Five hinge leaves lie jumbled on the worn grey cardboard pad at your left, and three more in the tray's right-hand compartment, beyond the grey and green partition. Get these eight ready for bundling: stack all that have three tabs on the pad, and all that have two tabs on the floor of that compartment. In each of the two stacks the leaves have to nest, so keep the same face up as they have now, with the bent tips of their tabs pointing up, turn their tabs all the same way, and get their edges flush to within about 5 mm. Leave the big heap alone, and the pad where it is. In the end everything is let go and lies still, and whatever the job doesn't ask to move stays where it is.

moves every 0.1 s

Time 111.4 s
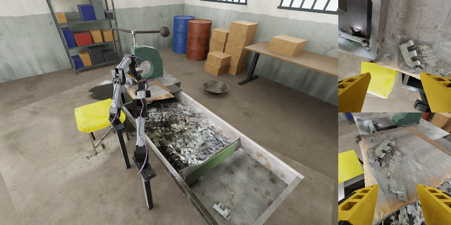C539 R441709578495558582599494510073 L416692620505598522572512431092

R502505498 L500503500
R502505498 L500503500
R501504498 L500503500
R501504498 L500502500
R501505498 L500502500
R501504498 L500502500
R501504498 L500502500
R501504498 L500502500
R501504498 L500502500
R501504498
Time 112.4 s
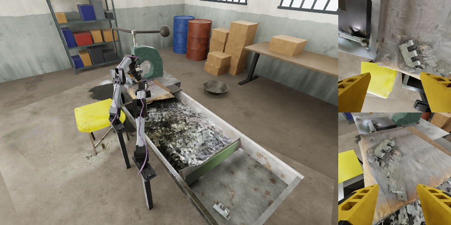C539 R441710578496558581599494510073 L416693620505598521572512431092

R501504498
R500502499
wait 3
R500504500499500501500
R500510500498500501500
R500517499496500502500
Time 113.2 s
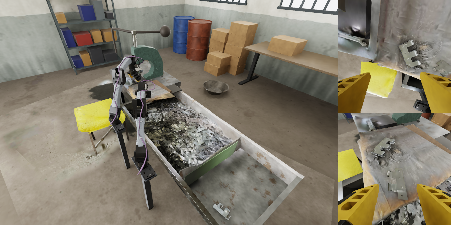C539 R441711578496559581599494510073 L416693620504598521572512431092

R499525499494500503500
R499527499494500503500
R498524499494500503500
R497514499496500504500
R497506501498500504500
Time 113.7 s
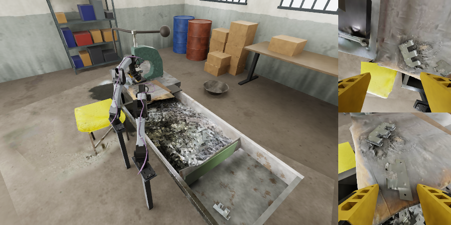C539 R442720577496564577599494510073 L416693620504598521572512431092

R497502501499500504500
R497502501499500504500
R497502501499500504500
R498502501499500504500
R498502501499500504500
R498502501499500504500
R498502501499500503500
R498503500499500503500
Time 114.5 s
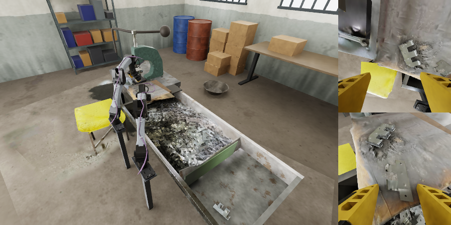C539 R441720577496564577599495509073 L416693620505598521572512431092

R498503500
R499503499
R499503499
R499504499
R499504499
R499503499
R499504499
R499504499
R499503499
R499503499
R499503499
R499503499
R500503499
R500503499
R499503499
R499503499
R500503499
R500503499
R500503499
R500503499499499500495
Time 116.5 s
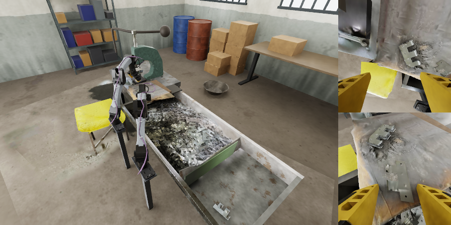C539 R441719577495563577600497509072 L416693620505598521572512431092

R500503499499499500495
R499503499499499500490
R499503499499499499490
R499503499499500499490
R498503499499499499490
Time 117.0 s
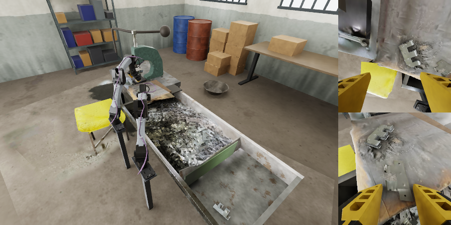C539 R442719578495563577600497509056 L416693620505598521572512431092

R498503499499500499490
R498503499499500499490
R498502499499500499490
R498503498499500499495
R499503498499500499495
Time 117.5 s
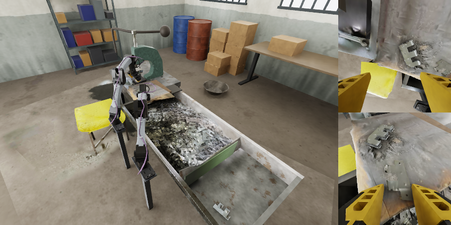C539 R442719578495564577600498509052 L416693620505598521572512431092

R499503498499500499495
R499503498499500499505
R499502499
R499502499
R499502499
R499502499
R499502499
R499502499
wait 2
R499487500502500500500
R499472500505500501500
R499474500505500501500
R499476500504500501500
R499477499503500500500
R499478499503500500500
R499477500504500500500
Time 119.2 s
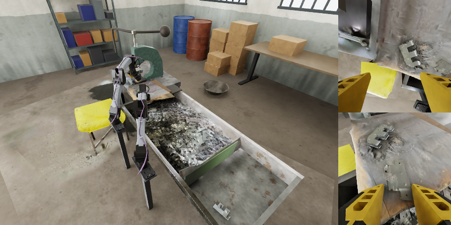C539 R442719578495564577600497509052 L416693620505598521572512431093

R499477500504500501500
R499477500504500501500
R499478500504500501500
R499478500504499501500
R499479499503499500500
R499480499503499500500
R500480500503500501500
R502480503505500501500
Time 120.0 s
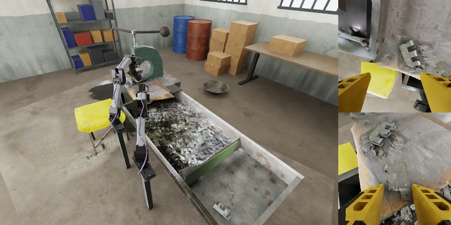C539 R441719576495566575600497509052 L416693620505598521572512431093

R503481505505500501500
R504481507506500501500
R504482507506501501500
R504482508506501501500
R505482508506501501500
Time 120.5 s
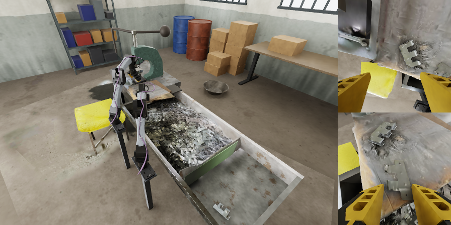C539 R441718575494566575599497510052 L416693620505598521572512431093

R503485507506501500500
R501487507505500500500
R501488506505500500500
R502492505503500500500
R502494504
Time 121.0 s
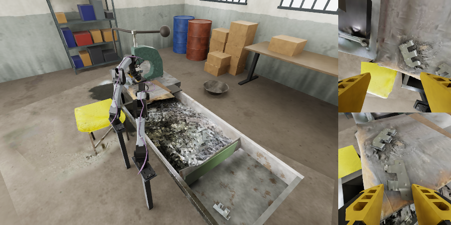C539 R440716577494563577599497510052 L416693620505598521572512431093

R502495502
R502499501
R502502500
R501503500
R501502500
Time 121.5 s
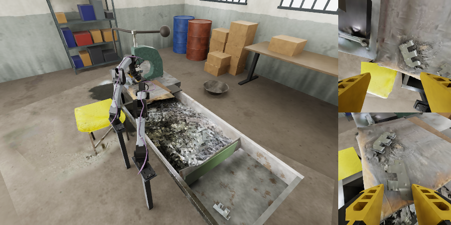C539 R441714577494562578600497510052 L416693620505598521572512431093

R500502500
R500503500
R499504499
R500506499
R500506499
R500483498503500500500
R500461497506500501500
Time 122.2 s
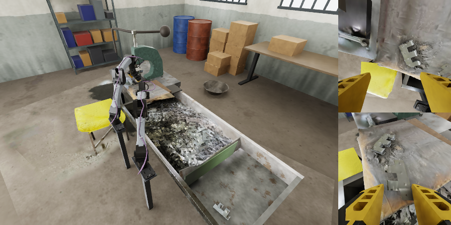C539 R441713578494561579599497510052 L416693620505598521572512431093

R508443487508502500500
R516429476509503500500
R535438453506507498500
R552453439505511497500
R564482429500514496500
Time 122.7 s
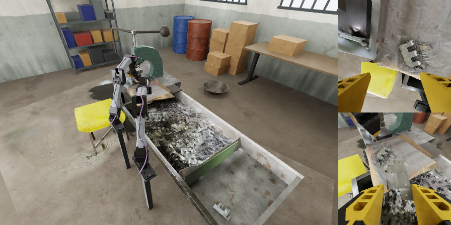C539 R451690561498556583600497505052 L416693620505598521572512431093

R568501430498516496500
R569512430496518496500
R567516429495519496500
R567512427497520496500
R567506426498521496500
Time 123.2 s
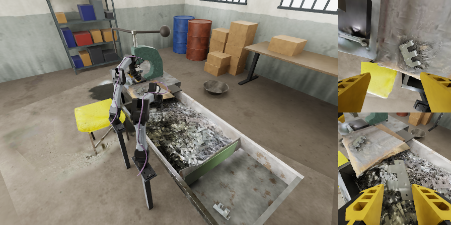C539 R478690531516560578598494484052 L416693620505598521572512431093

R568504425500522497500
R568506425500522499500
R566510423500523500500
R563513423500523502500
R557515422499523505500
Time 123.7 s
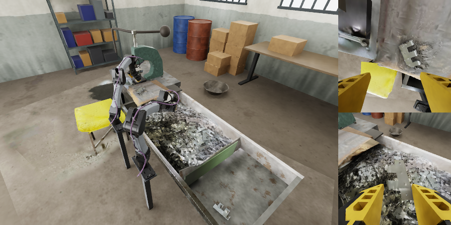C539 R507687499541557571588494453052 L416693620505598521572512431093

R553516421498522507500
R546521417496522511500
R539529414493523515500
R532536411491524519500
R527541410490525522500
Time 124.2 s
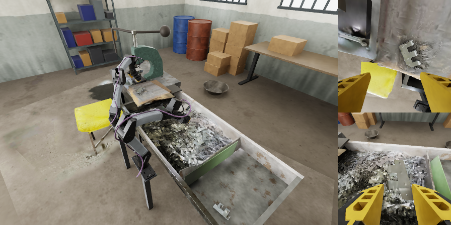C539 R531686464561559552565500424052 L416693620505598521572512431093

R525541409492526522500
R524536410494527521500
R526532412497528518500
R529530414498528516500
R532528416499528513500
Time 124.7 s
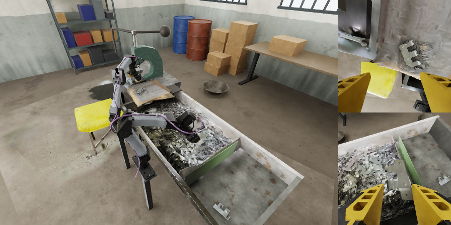C539 R546692424568571522526505404052 L416693620505598521572512431093

R533526416499527511500
R534522417499526506500
R537518416499526503500
R540516415498525499500
R545513412496524495500
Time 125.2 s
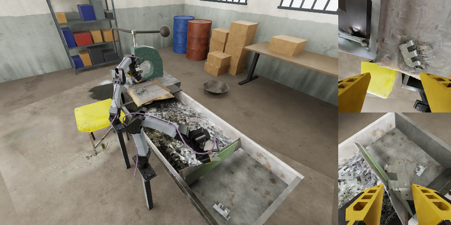C539 R559697392568574499493505400052 L416693620505598521572512431093

R547513410495524493500
R547514407493524491500
R544532413493528492500
R539550419494533492500
R527577444497537494500
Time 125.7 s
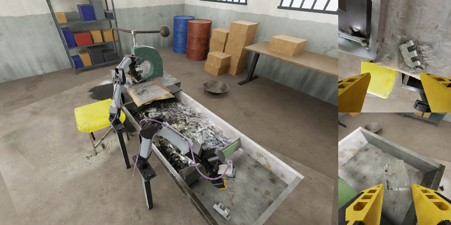C539 R576707356569566470459501409052 L416693620505598521572512431093

R516594463499540495500
R506594479499537494500
R499594490500533495500
R494582494499525496500
R492570493499520496500
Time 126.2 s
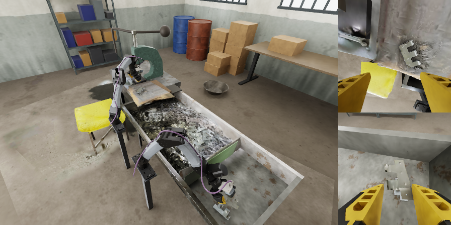C539 R581738350558564449432503427052 L416693620505598521572512431093

R490556494498514497500
R489549497498510498500
R487543500499507501500
R486541502499506503500
R485538503500505504500
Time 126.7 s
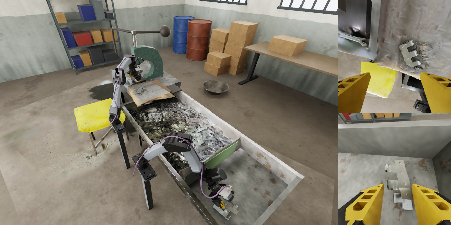C539 R583747347559559445428507431052 L416693620505598521572512431093

R484536504500505505500
R483534504500505505500
R483532504500505505500
R482532504500505506500
R482533505501505507500
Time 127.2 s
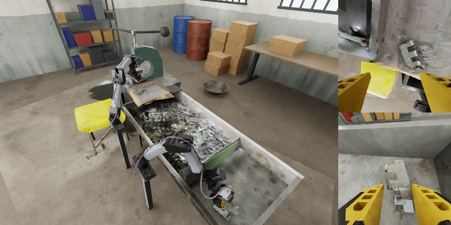C539 R583747347560558444428508431052 L416693620505598521572512431093

R481533505501505507500
R481534505501505507500
R482530505501504507500
R487520504501502505500
R495505501
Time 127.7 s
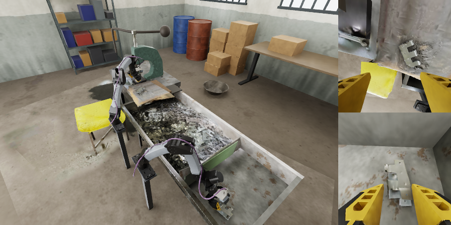C539 R578756349553562443425503434052 L416693620505598521572512431093

R500497499
R501497499
R501497499
R502497500
R502497500
R501497500
R501497500
R501497500
R501497500
R501498500
R501497500
R501498500
R501498500
R501498500
R501498500
R501498500
R499503501
R497509503502500501500
R496514503
R494518504503500502500
R494520505503500502500
R493522505504500502500
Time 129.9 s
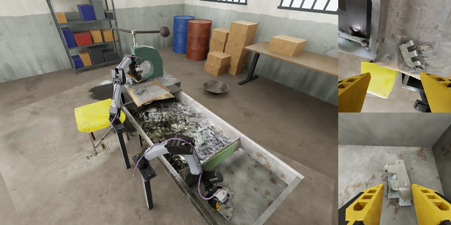C539 R578756349553562442425504434052 L416693620505598521572512431093

R493522505504499502500
R493522505504499503500
R494522505503499503500
R494521504503500503500
R494521504503500503500
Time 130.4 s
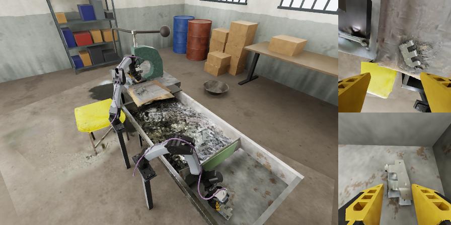C539 R578757349553562443425504434052 L416693620505598521572512431093

R494521504503500503500
R495518504503499503500
R497510503
R500502501
hold
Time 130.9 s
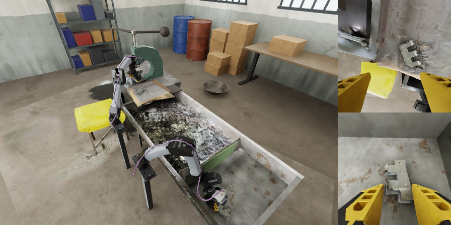C539 R576762350552565445425504434052 L416693620505598521572512431093

hold
hold
hold
R500499500
hold
R500500500
R500500500499500501500
hold
R500500500
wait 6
R500500500499501501514
R500500500499501501510
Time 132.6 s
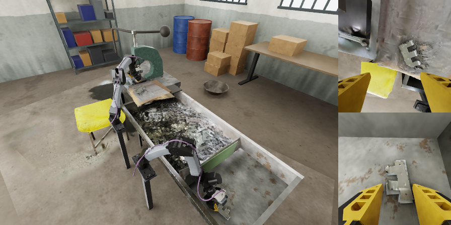C539 R576762350552565445425504434060 L416693620505598521572512431093

R500500500499500501506
hold
hold
hold
hold
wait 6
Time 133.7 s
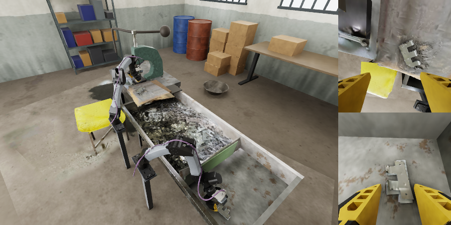C539 R576762350552565444425503434063 L416693620505598521572512431093

hold
R505481498499500496500
R511462495497500492500
R511447495497500491500
R510432495496500490500
R506436497497501491530
R499450500498501495530
R491475503500501500516
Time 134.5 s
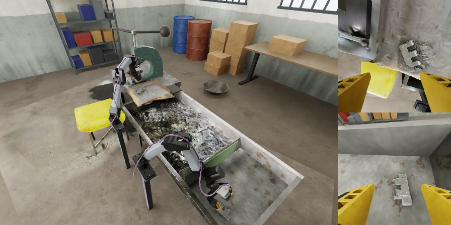C539 R580745349557559442425507434092 L416693620505598521572512431093

R486491505501500503500
R486495505502500503500
R490491505
R494486503
R496484502
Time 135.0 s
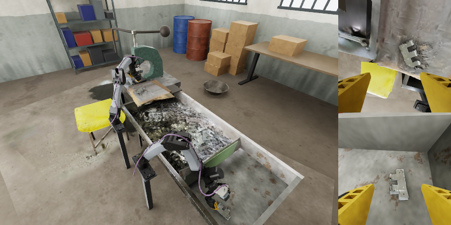C539 R577748350553563443425503434092 L416693620505598521572512431093

R497483502500500497500
R497483502500500497500
R497482502500500497500
R499483502500500496500
R501488501500500497500
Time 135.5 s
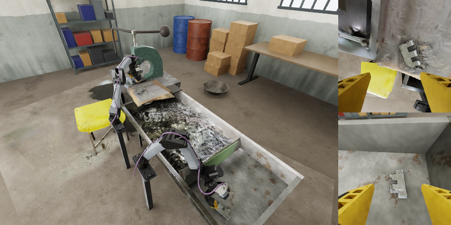C539 R576744350554561443425504434092 L416693620505598521572512431093

R501496501
R500502501
R500503501
R500503501
R500503501
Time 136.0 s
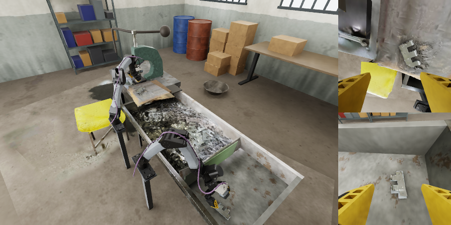C539 R576743350555561443425505434092 L416693620505598521572512431093

R500503501
R500503501
R500502501
R501502501
R501502501
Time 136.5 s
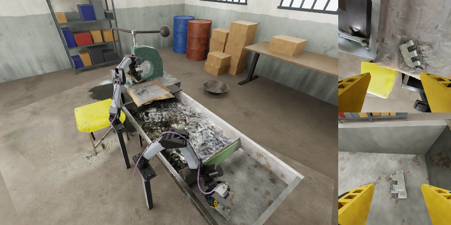C539 R576743350555561443425505434092 L416693620504598521572512431093

hold
hold
hold
hold
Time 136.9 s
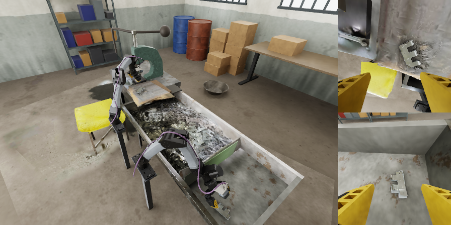C539 R576743350555561443425505434092 L416693620504598521572512431093

hold
hold
hold
hold
hold
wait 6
done
